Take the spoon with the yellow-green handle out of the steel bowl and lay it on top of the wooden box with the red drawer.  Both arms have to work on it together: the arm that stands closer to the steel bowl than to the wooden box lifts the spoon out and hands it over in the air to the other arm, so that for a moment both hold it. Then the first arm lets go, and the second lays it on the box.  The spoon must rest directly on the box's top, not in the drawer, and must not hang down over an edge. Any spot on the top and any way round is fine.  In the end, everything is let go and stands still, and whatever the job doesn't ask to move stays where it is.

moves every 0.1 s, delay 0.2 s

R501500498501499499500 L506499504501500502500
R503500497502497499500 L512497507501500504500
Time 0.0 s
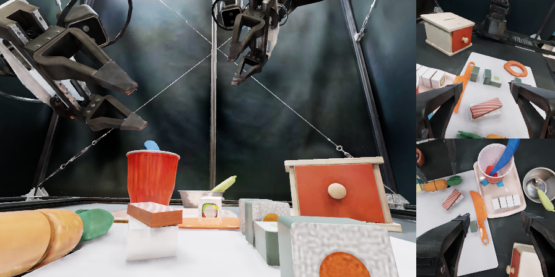C484 R510450321441580510523505597063 L480479296595529507486521597062

R505501492504494497500 L524495518503499509500
R508501489506491496500 L531493525505500512500
R511500485508488494500 L531496532505501517500
R514499484510486494500 L529498535505502520500
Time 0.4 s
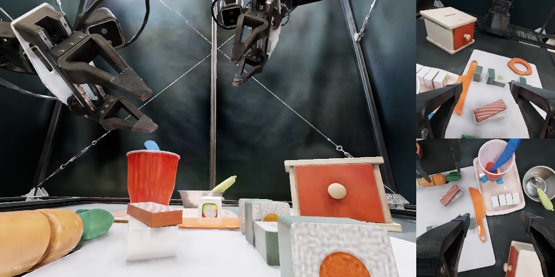C484 R511451320443582510519501598063 L485480299593537508484518597062

R517500484512484492500 L525500536504503523500
R517500485513483491500 L523500536503504523500
R516501486513482491500 L522500535502505523500
R515502488512482490500 L522499535501505523500
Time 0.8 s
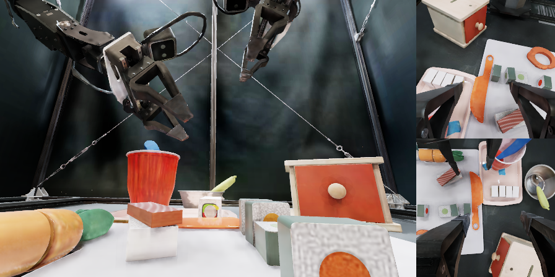C484 R516453315450586511500487599063 L494481311580560508483509598062

R513503491513483490500 L523496536501506523500
R512502494513484490500 L524493538501507522500
R509502498513484490500 L523491539501507519500
R506502501513484489500 L522489538500507517500
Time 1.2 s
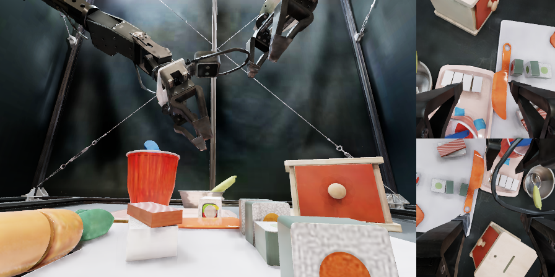C484 R521455311459590515475473593063 L501484324557582504488503599062

R502503504514485488500 L521488539501506515500
R499502506514485488500 L520487539501506513500
R496502509514486488500 L518486538501505512500
R493502513514486488500 L515485538501505511500
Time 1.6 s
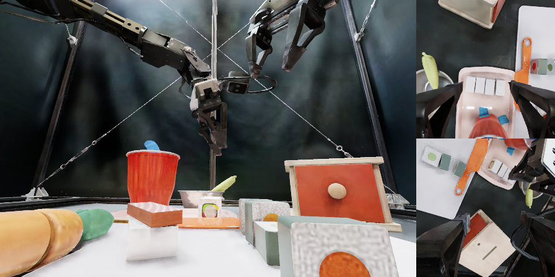C484 R524457311469592523452465580063 L508484337536593500496502600062

R490503517515487488500 L512487537502505509500
R488502519515488488500 L509488537502505508500
R487502521514490488500 L506488535502504507500
R486502522512491489500 L503489534501504507500
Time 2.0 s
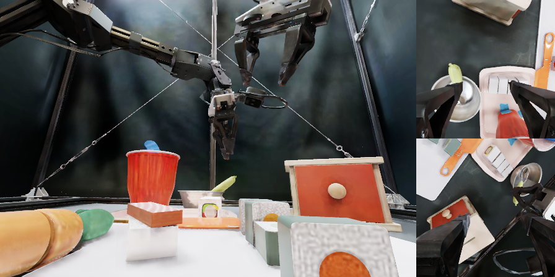C484 R522460316480592534433462563063 L512485349520598499502501600062

R486501520510493491500 L500489531502503505500
R488500520509496493500 L497491527502503504500
R491499517507498495500 L497492520502502501500
R494497514505499497500 L498493514501502500500
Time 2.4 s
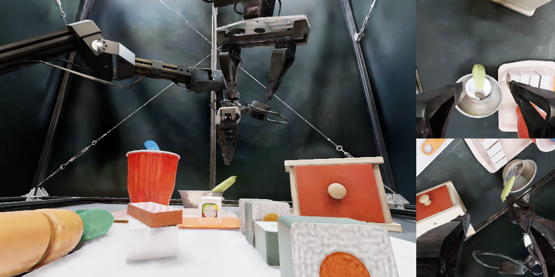C484 R517463322489588545421465549063 L513487360508600499506501600062

R496495509 L500489508
R498494506 L500486504
R499494505 L501483503501500497500
R499493504 L502483502501500497500
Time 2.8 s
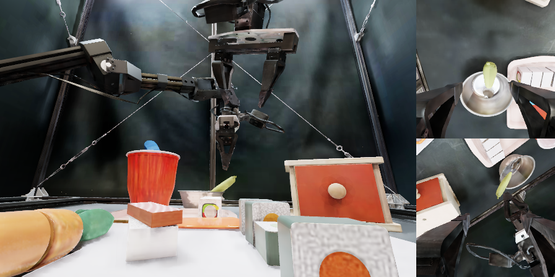C484 R516464325492587549418466546063 L511490364504600499508501600062

R499494504 L501484502501500497500
R499493504 L502484501501500496500
R499496503 L502484502502500496500
R500497502 L500485501501500497500
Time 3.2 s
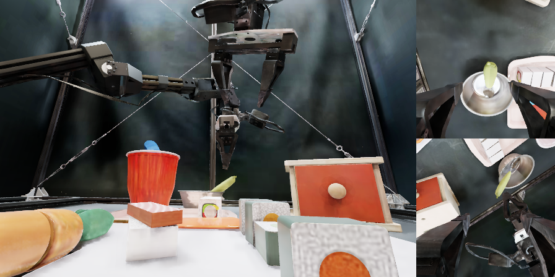C484 R515464326492586550418466546063 L512490365504600499508501600062

R500498501 L500489500
R500498500 L499495500
L499498500
R500498500 L500498500
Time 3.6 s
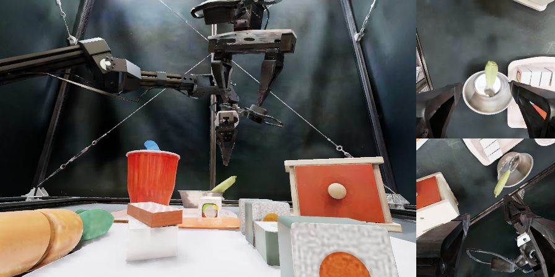C484 R515463327492586550418465546063 L512487365507600500507500600062

hold
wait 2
L501506500500499500500
L501511499500497501500
L502524499500495501500
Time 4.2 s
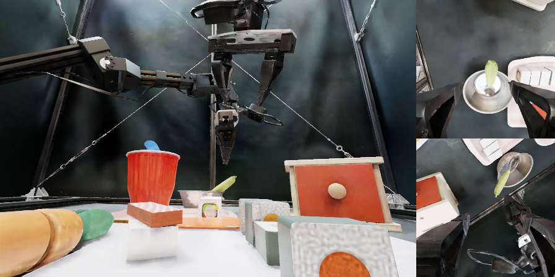C484 R515463327491586550418465546063 L512486365507600500508500600062

L504535498500494501500
L504535498501496500500
L504530497
L504522497
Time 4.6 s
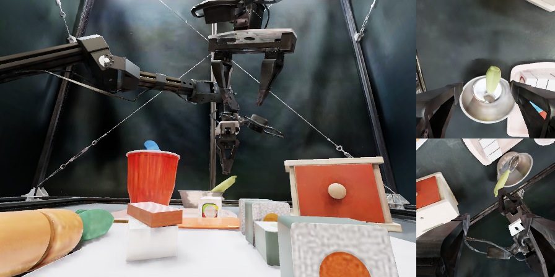C484 R515463327491586550418465546063 L512495366506600500503500600062

L503516497
L502510496500500500460
L502505496500500500460
L503502495500500500460
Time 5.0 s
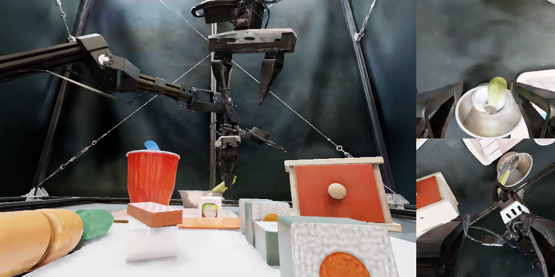C484 R515463327491586550418465546063 L512502366507600500502499600056

L503501496500500500470
L502500496500500500480
L502500496500500500480
L502500496500500500480
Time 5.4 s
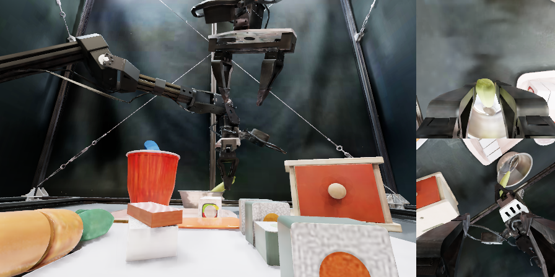C484 R515463327491586550418465546063 L512503366507600500502499600020

R499500500500499499500 L504493493
R498498500500499498500 L507486491
R497498500499497494500 L510475490
R496500500499496491500 L511472490
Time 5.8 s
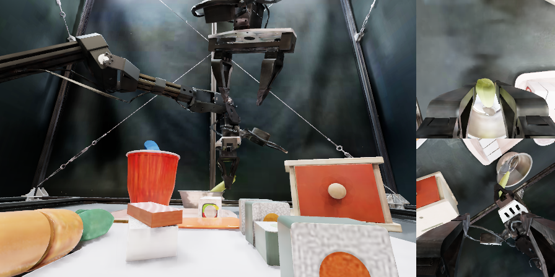C484 R515462327491586550418465545063 L513501365507600500501499600020

R494501501498494487500 L507469486498491500490
R493502500498493483500 L503465483497482499490
R492501501497492482500 L498466483495471498490
R491500501496491482500 L496470482493465498490
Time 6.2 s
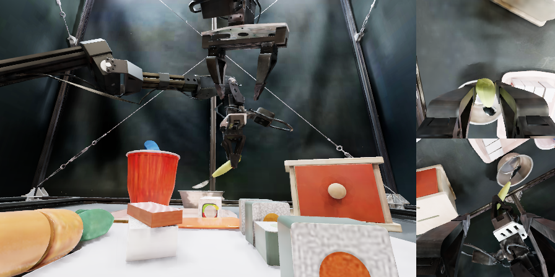C484 R513460327497587549412475540063 L516488361509600501493500600020

R491500501495490483500 L495472482490462498490
R491498500494491484500 L494472482489462498490
R492498500493491485500 L494481482486462500490
R492498499493490486500 L495488483484462501490
